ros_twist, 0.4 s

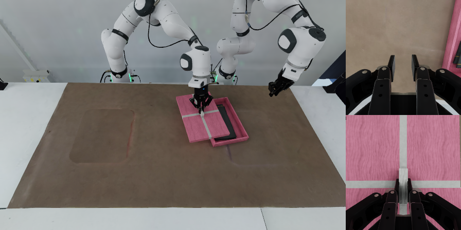R 460 145 108, 45 10 -89, 20 -98 -1, 15. L 413 537 205, 0 0 -100, 20 -98 1, 28. Camera 1056 -56 894, -58 4 -81, 2 100 3

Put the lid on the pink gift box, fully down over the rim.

right_twist: {linear: {x: -0.013, y: 0.110, z: -0.017}, angular: {x: 0.10, y: -0.05, z: 0.00}}
right_gripper: {position: 0.000}
left_twist: {linear: {x: 0.000, y: 0.000, z: 0.000}, angular: {x: 0.00, y: 0.00, z: 0.00}}
left_gripper: {position: 0.028}
